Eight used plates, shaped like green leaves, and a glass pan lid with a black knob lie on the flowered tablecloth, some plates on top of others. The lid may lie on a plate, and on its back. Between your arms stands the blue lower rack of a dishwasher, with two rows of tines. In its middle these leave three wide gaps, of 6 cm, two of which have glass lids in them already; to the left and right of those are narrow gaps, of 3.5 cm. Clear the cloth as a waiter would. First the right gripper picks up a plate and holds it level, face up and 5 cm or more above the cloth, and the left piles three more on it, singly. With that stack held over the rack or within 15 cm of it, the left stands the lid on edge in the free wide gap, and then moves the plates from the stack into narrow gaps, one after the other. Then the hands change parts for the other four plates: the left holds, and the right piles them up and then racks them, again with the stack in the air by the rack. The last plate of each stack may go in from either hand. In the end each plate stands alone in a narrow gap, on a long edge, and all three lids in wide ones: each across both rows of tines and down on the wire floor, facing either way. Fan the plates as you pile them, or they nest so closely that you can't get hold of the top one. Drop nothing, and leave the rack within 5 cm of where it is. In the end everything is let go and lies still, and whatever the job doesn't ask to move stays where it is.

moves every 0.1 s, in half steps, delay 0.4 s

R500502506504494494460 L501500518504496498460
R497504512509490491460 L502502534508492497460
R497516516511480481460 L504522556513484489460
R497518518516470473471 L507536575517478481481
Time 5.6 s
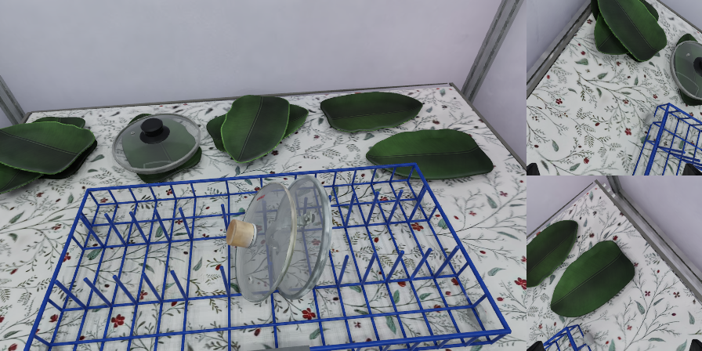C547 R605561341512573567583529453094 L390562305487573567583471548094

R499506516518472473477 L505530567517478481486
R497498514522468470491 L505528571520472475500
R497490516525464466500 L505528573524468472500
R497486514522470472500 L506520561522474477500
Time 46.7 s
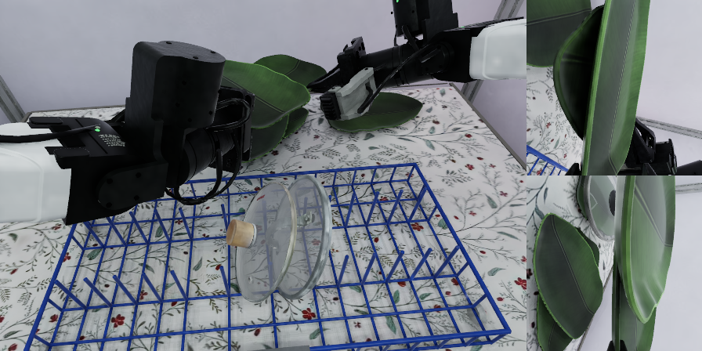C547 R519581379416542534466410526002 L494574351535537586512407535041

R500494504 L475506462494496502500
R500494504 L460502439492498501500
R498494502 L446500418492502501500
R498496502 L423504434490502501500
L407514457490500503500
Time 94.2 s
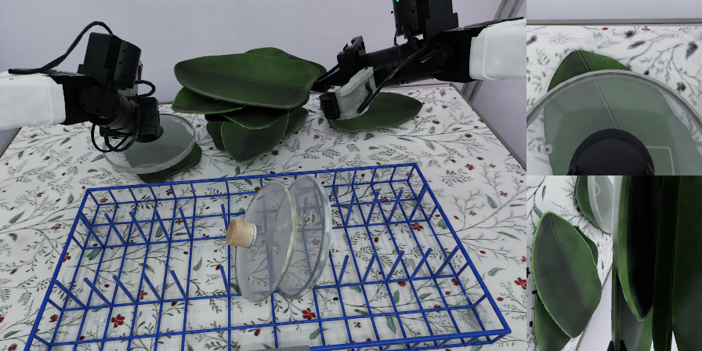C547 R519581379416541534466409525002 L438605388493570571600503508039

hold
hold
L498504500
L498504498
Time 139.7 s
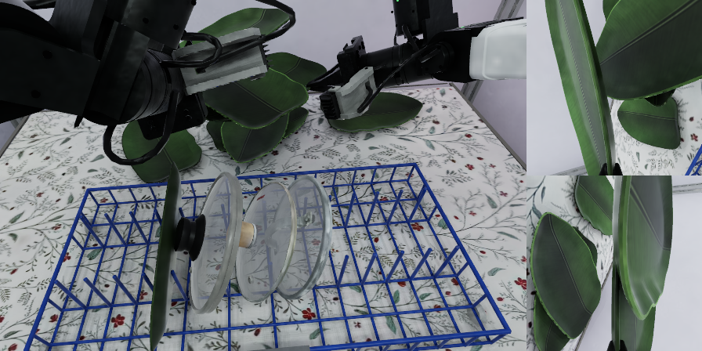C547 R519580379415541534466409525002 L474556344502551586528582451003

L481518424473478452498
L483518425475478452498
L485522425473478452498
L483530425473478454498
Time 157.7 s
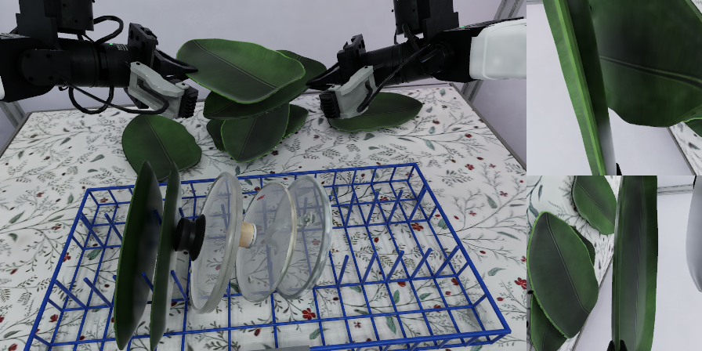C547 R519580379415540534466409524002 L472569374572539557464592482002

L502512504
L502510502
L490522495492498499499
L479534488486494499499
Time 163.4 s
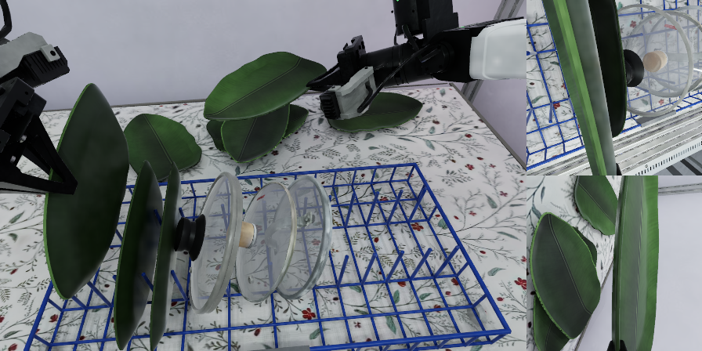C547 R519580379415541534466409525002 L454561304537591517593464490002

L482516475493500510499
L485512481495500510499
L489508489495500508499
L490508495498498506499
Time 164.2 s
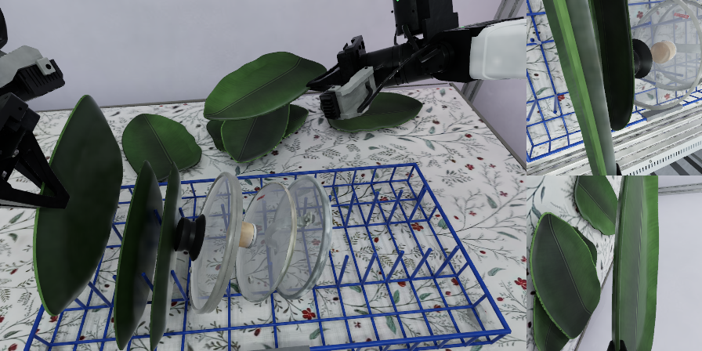C547 R519580379415541534466409525002 L452563301535593515594467490002

hold
hold
L502506506506502500499
L501512512512504501499
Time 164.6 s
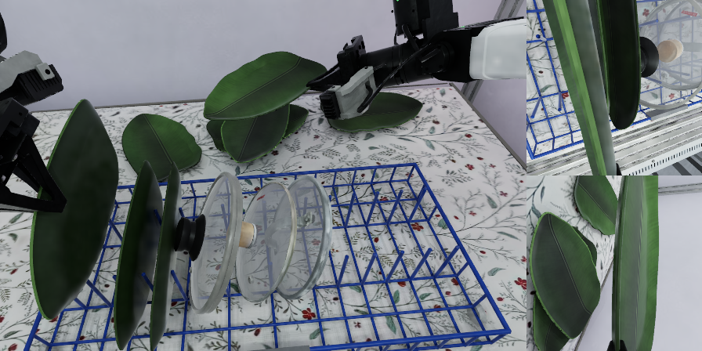C547 R519580379415541534466409525002 L451564301533593515594468491002

L501526514514504501499
L505534518516504497499
L509548521516504495499
L510560523514504495499
L510570525512504495499
L510570527512506495499
L510548527513506493499
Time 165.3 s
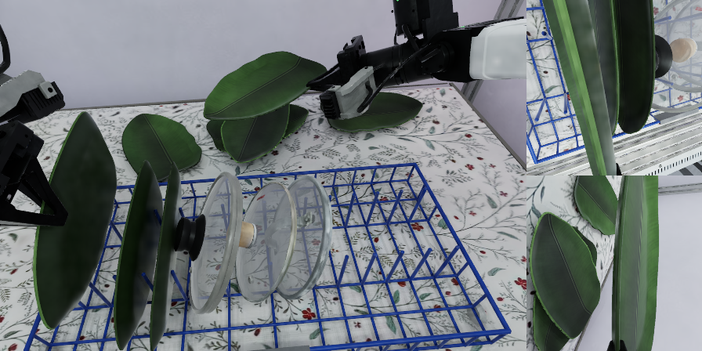C547 R519580379415541534466409525002 L450569300531594516595470491002

L510536525513504493499
L510526525513504493499
L509528521511504493499
L505528516508504495499
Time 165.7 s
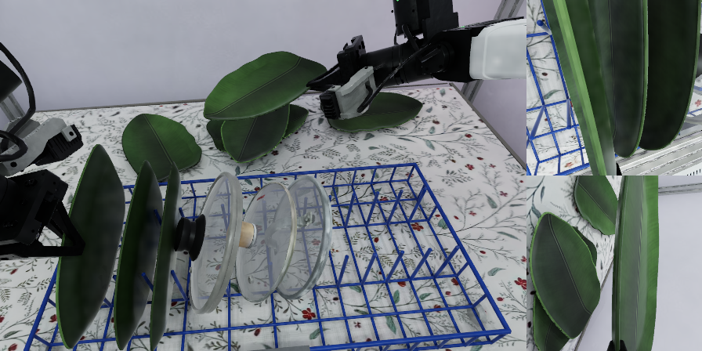C547 R519580379415541534466409525002 L449582299530594515595471491002

L503524514506504496499
L503516514506502494499
L503512514506502494499
L503510514506502496499
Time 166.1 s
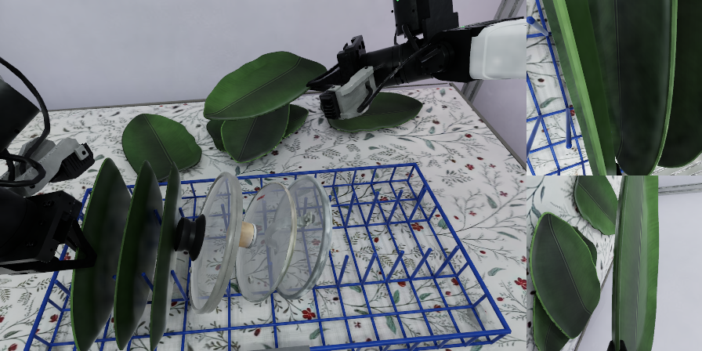C547 R519580379415541534466409525002 L449588300531594516595471490002

L501506508
L500506504502502500499
L498506504
L498506504
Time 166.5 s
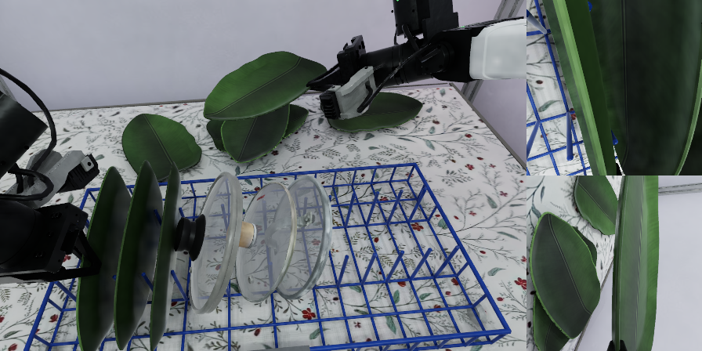C547 R519580379415541534466409525002 L449592300531594517595470489002

L498504504
L498504504
L498502504500502500519
L498502504500502500519
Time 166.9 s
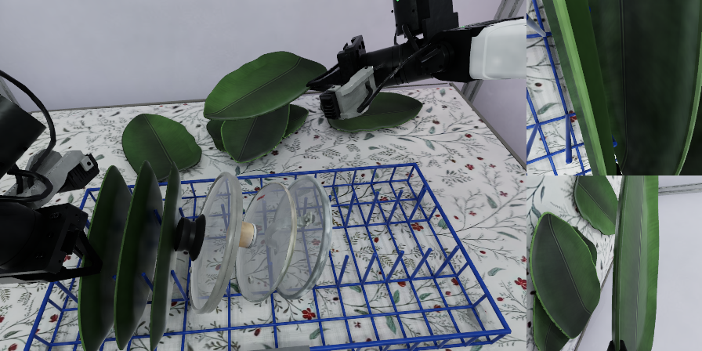C547 R519580379415541534466409525002 L449592300532593518595470489002

L500500502500502500516
L500498502
hold
hold
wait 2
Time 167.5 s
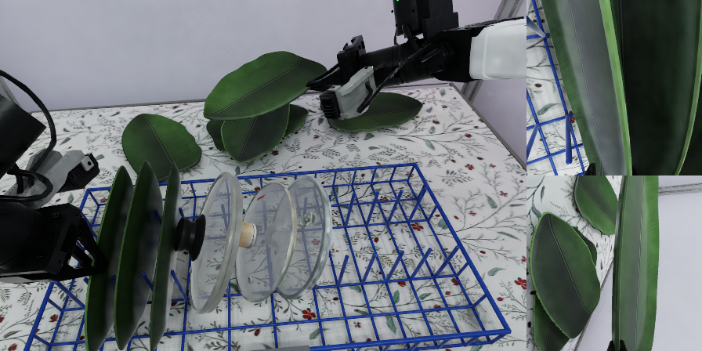C547 R519580379415541534466409525002 L449592300532593518595470488020

L492482493496502502500
L485464483494504504500
L479436490494504502507
L476416498496506498507
R505490492496502500498 L470424526499500490505
R511480485492506499498 L467444544499498486500
R516470477490508499498 L468464558499494484500
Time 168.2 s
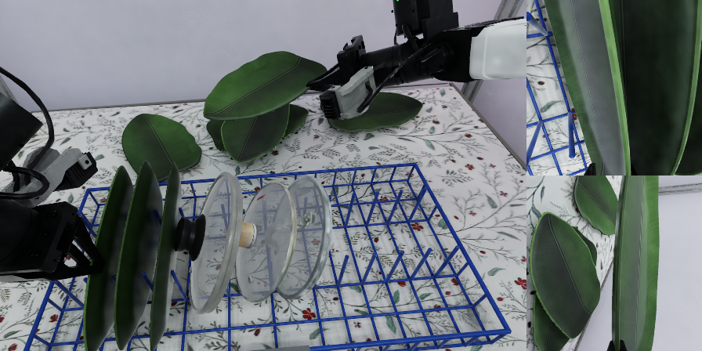C547 R519580379415541534466409525002 L448590300531594517595471488021

R518468473488508501498 L480478549497498486500
R521454463484514503498 L486488555499494482500
R525448454477520506498 L485492563502490476500
R530454448470526506498 L481490575506484472500
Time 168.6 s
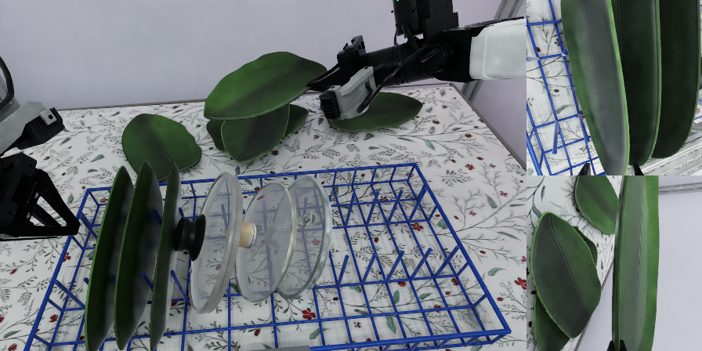C547 R519581379416542534466410526002 L443578306535591521594467490027

R530462450465530508498 L478496589510482469500
R527472454463530507498 L479502593510480467500
R523484454461530507498 L479510593510480467500
R519492453462530505498 L477524593508478467500
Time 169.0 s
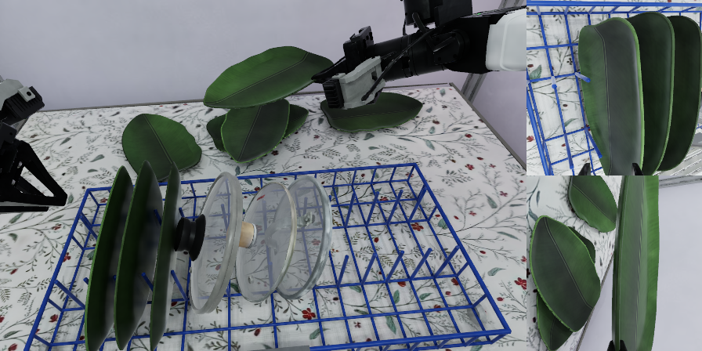C547 R521575376417542537469411532002 L438576314539589524592460496027

R517496453460530505498 L478536589507476464500
R515494453462530505498 L478542585505476464500
R516492451461532507498 L476546584505476464500
R518492449461532507498 L478546585507476462500
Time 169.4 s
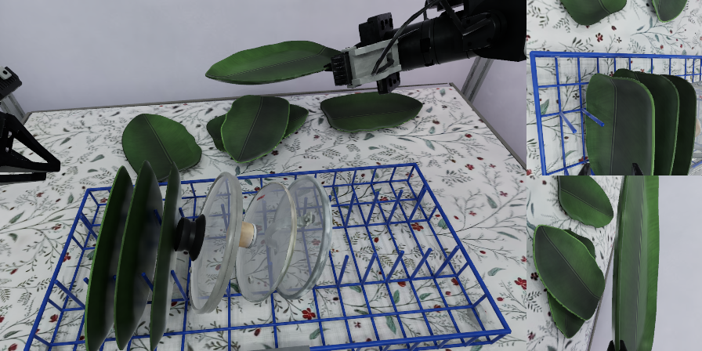C547 R525569373421544543478414546002 L431576327546582535586450504027

R517494453464530505498 L483544575506478466500
R518494449461534507498 L483548573509476465500
R520494447457538507498 L483550573511476465500
R520486443455542509498 L481554573511476463500
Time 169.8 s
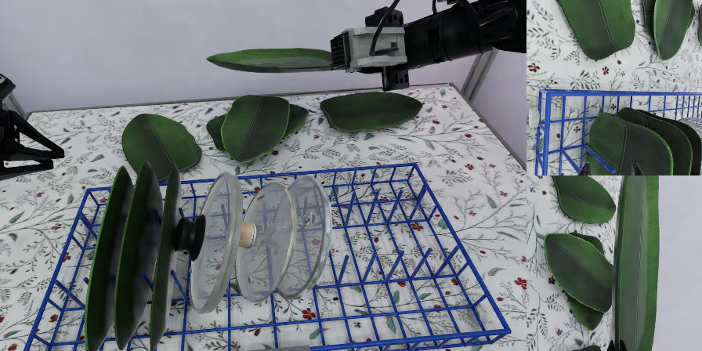C547 R527566368426548546488422561002 L425582338551574543578439513027

R520474441455542511498 L479558573511474463500
R522474441455544511498 L483556571513476465500
R522474443455546511498 L487554567514478467500
R520474447459544511498 L490558561512482471500
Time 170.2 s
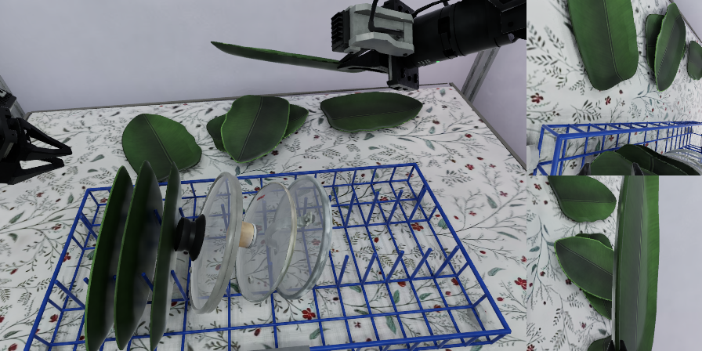C547 R528563364431553549500432573002 L421591348554566552567429521027

R517472453463540509498 L490566557510484477500
R517472457469536510498 L490570549505488480500
R519470457469536508498 L511568549501494484500
R519472453469536508498 L528566550499498490500
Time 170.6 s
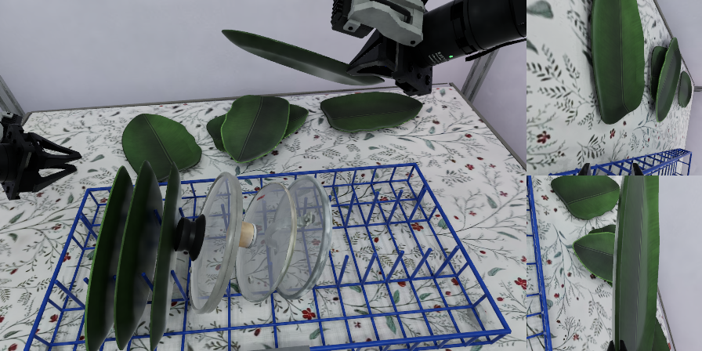C547 R530562357438561550518449584002 L417601356554558561554421527027

R515472455473532506498 L537546547499502492500
R516470451471534508498 L531516542504502494500
R518470447469538508498 L524494530506502496500
R518472443465544510498 L515488521506500496500
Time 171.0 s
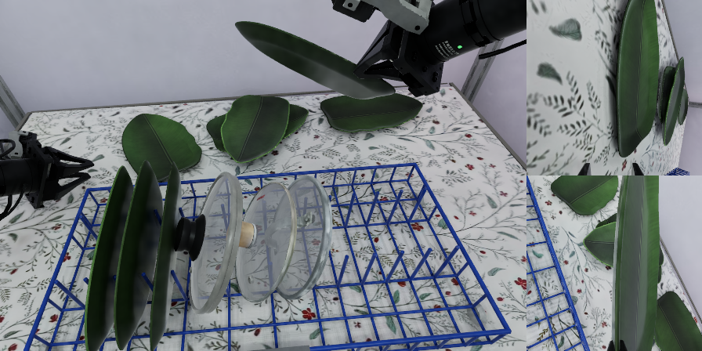C547 R532559351445568549535466587002 L415616363554555564546417533027

R518474439463546509498 L509492519
R519480437459548507498 L509494517
R518488439457548507498 L509494515
R518492439458548505498 L509496513
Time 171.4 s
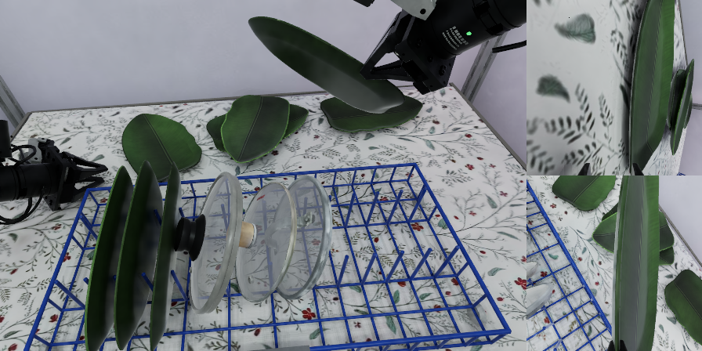C547 R532557346450573547550480584002 L418619366555555563545417532027

R516500439456548505498 L510502507
R516506439456548503498 L506506500
R512508439454548503498 L502504500
R510514443454548503498
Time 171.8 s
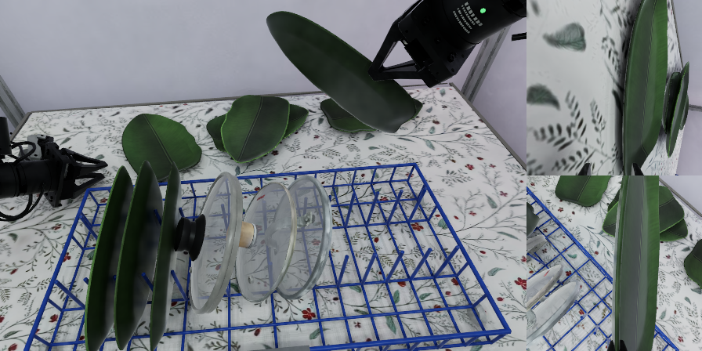C547 R532553339454577543564495577002 L418617367555553564545416531027

R508520444452548503498
R504528446452548501498
R502530444452548501498
R498530444452548501498
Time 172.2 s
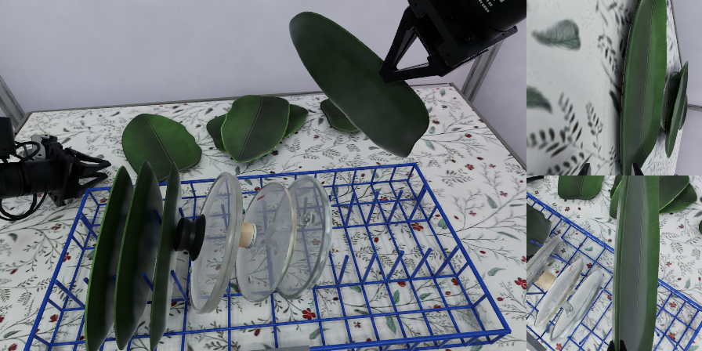C547 R533549331457582538578512562002 L419618368556553564544416531027

R496528444452548503498
R490528441456548505498
R486532441458546505498
R489532451466536502498
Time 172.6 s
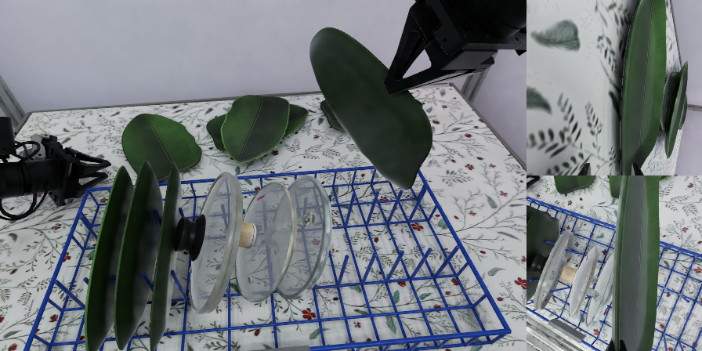C547 R532549324459586531587527541002 L419618368556553564544416531027

R495536454472524498498
R503542456478514492498
R505546456483508491498
R505534458488504493498
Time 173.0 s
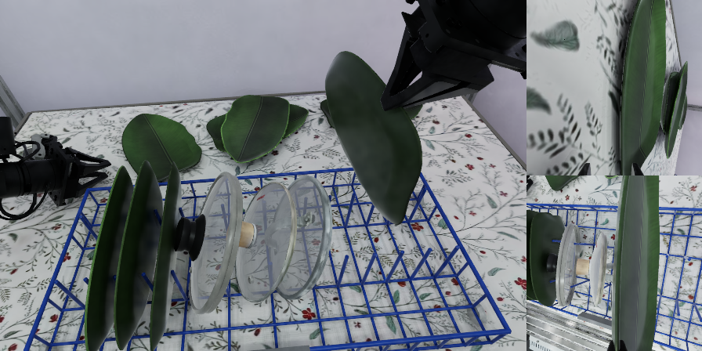C547 R529549317460588525592536517002 L419618368556553564544416531027

R507522464492502495498
R508514471
R508516473
R506522470494500494498
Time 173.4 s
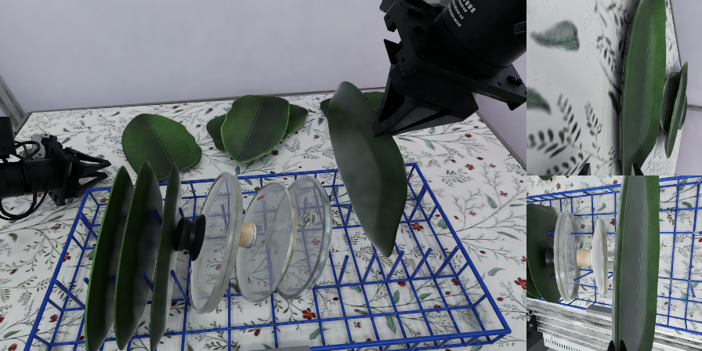C547 R527554313463591519593537507002 L419618368556553564544416531027

R506522472494500494498
R508520478496500494498
R511518483496500494498
R513514485496500494498
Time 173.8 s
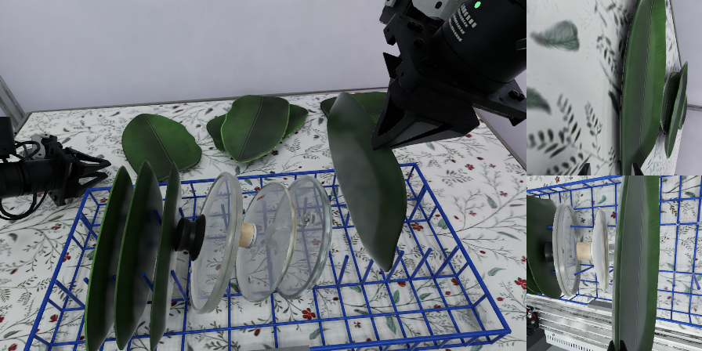C547 R526554310462591518592538506002 L419618368556553564544416531027

R513512485496500494498
R513512485498500494498
R513512485498500494498
R513510487
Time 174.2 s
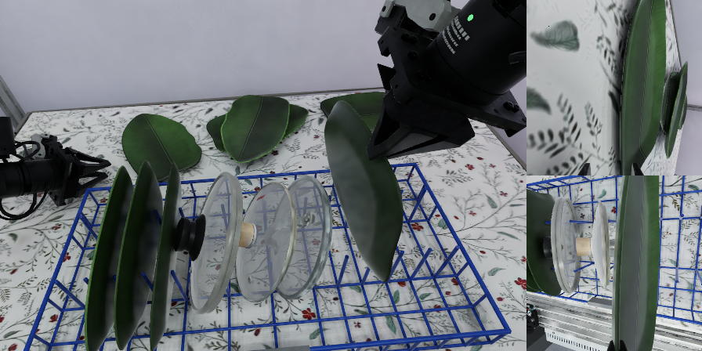C547 R525556308462591517593538505002 L419618368556553564544416531027

R511506493
R508506499
R508508501
R506506500
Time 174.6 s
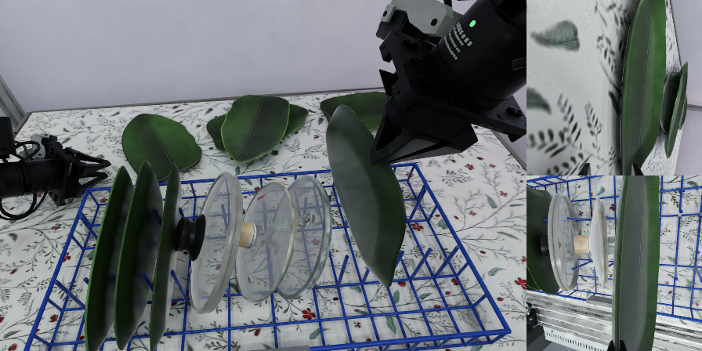C547 R526556307463591516593537505002 L419618368556553564544416531027

R504502500
hold
hold
hold
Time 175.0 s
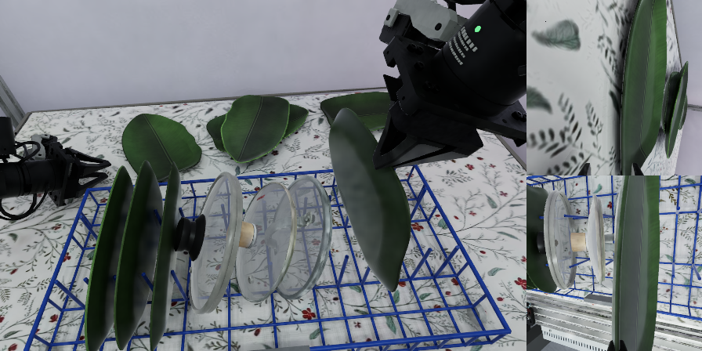C547 R526557306463592516593536505002 L419618368556553564544416531027

hold
hold
hold
hold
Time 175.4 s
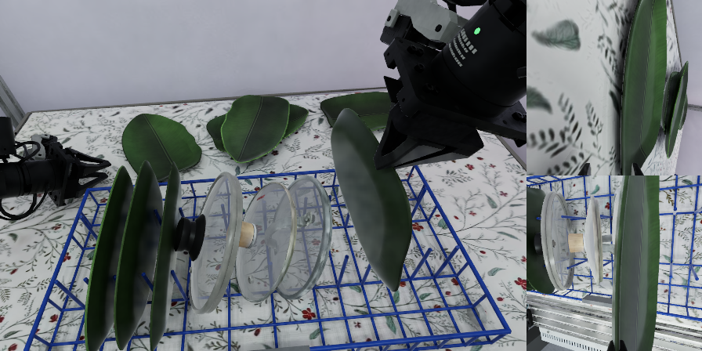C547 R527557307464592516593535505002 L419618368556553564544416531027

hold
R498502506506502502498
R495506512512504503498
R493514514514504503498 L505502510
R491518513516504503498 L511506519
R489530515514504505498 L518510531502500500500
R487540515512502507498 L527524536
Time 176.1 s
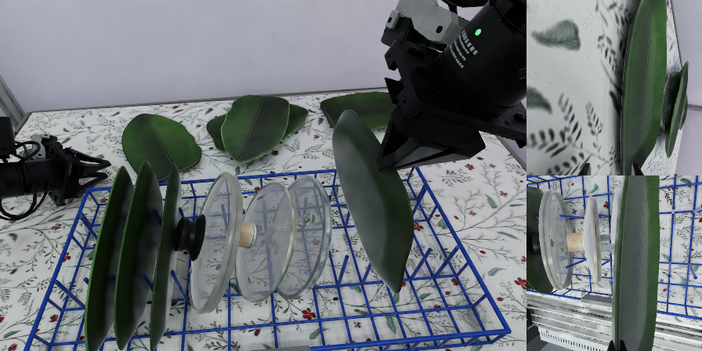C547 R527558306465592517594535505002 L419618368556553564544416531027

R489554517510502507498 L538534533
R489560519509502509498 L542532529
R489566519509502509498 L531522518
R491568519509502509498 L519514509
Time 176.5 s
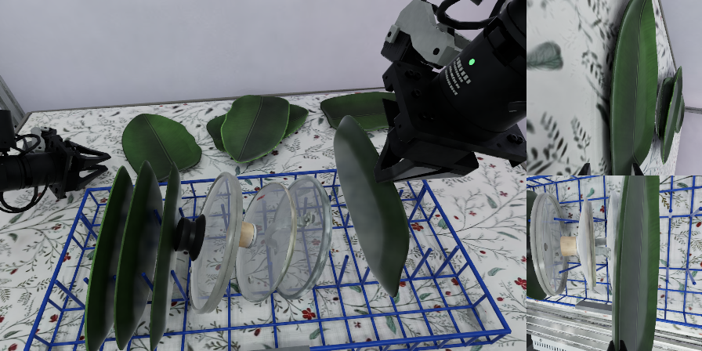C547 R528563306466592520594534506002 L420616373555551566545415528027

R493562520507502509498 L510514501
R493556520507502509498 L508516499
R495548518508502507498 L508516499
R495544514506500506498 L510516499
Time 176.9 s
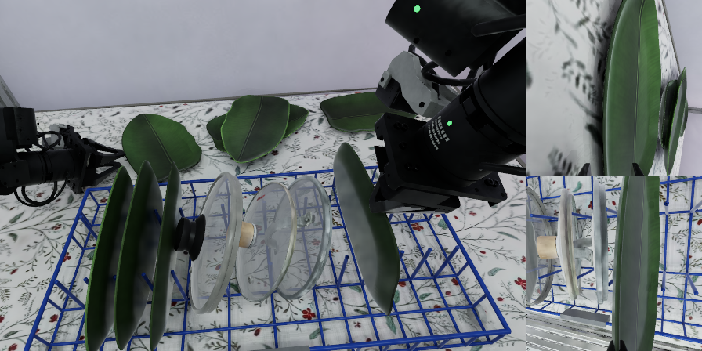C547 R528573305467592520594533505002 L424619376556552565546416528027

R495526512506500504498 L510514499
R497512512506500504498 L510510501
R499508508 L513506509
R501508508 L515506519
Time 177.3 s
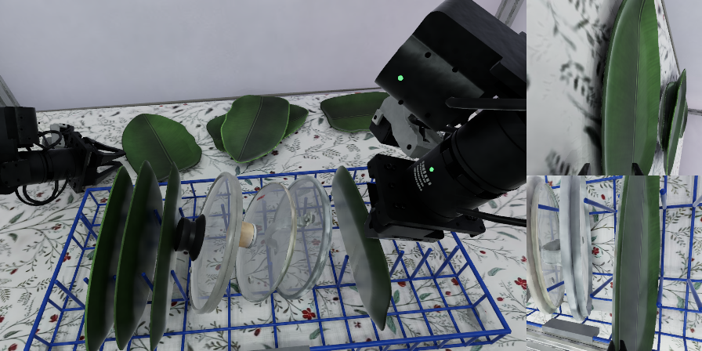C547 R529585305467592520594533505002 L424619377555552565545416529027

R501508508 L518510523
R501508508 L522514524498500500500
R503506508502502500518 L517508515498500500500
R502504506502502500518 L509500509500500500500
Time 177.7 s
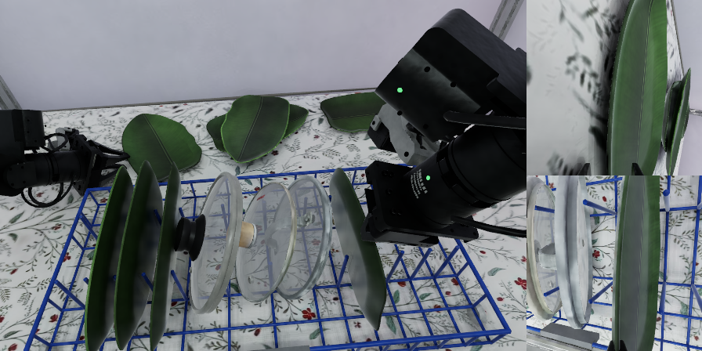C547 R528585305465591521594534506002 L426621377556553564544416530027

R502502502500500498516 L500502498
R504502500 L498502496
R515486491496500494500 L498502496498500500473
R523470484495498492500 L498502496498500500473
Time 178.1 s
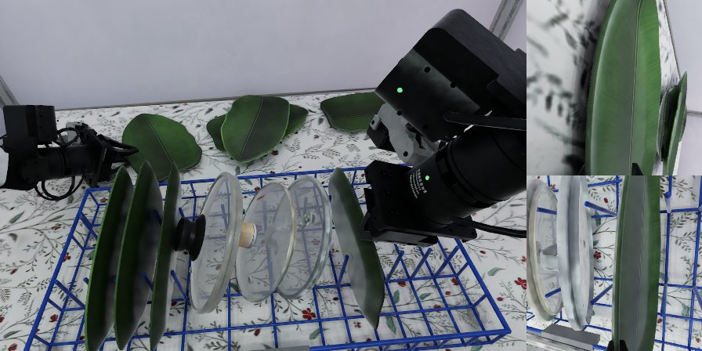C547 R528585306464591522593535506011 L429621381556551565544415529027

R523450492494494494516 L498500496498500500485
R516432503498492498516 L496506494
R505442536502490504511 L496490494502502496500
R498466558502490506500 L497472492507502492500
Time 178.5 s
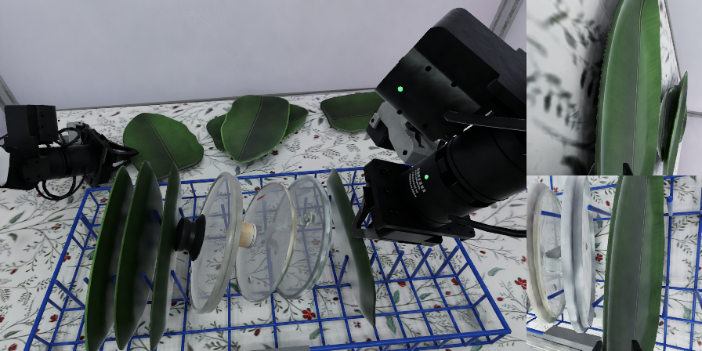C547 R528585306465591522594535506019 L429620382556551565544415528002

R491490574499488508500 L497456492511504487499
R486508555496488506500 L497458492513504489499
R478514559493490512500 L495450490515504485499
R475508566495494520500 L491440489517504483499
